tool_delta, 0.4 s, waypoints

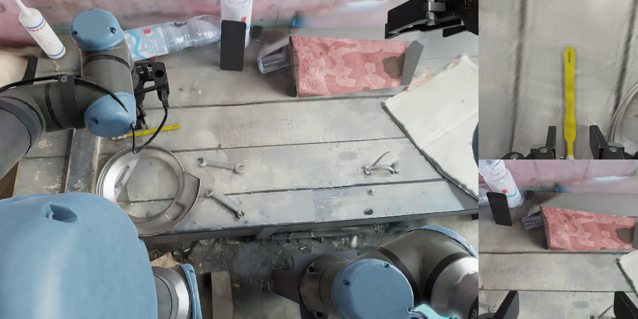R 279 337 331, -6 88 47, 100 2 10, 87. L -213 693 355, 0 100 0, 24 0 -97, 34. Camera 765, 5 94 34, 100 -5 0

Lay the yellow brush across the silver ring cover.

L528500545500500500504
